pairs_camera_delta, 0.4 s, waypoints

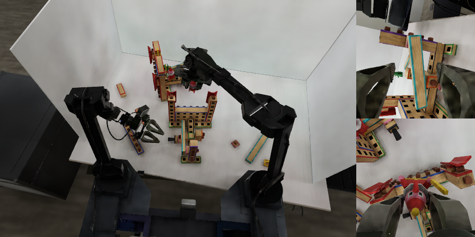R 62 -136 917, 2 34 94, 95 30 -12, 33. L -82 80 919, 88 48 7, -38 59 71, 57. Camera 996, 1 -50 -87

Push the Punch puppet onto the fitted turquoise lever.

R: position x=-28 y=+12 z=+10 rotation rx=+2.4 ry=-2.2 rz=-1.2 grip=-33 | L: position x=+16 y=+4 z=-2 rotation rx=-1.9 ry=+4.2 rz=-5.5 grip=+1
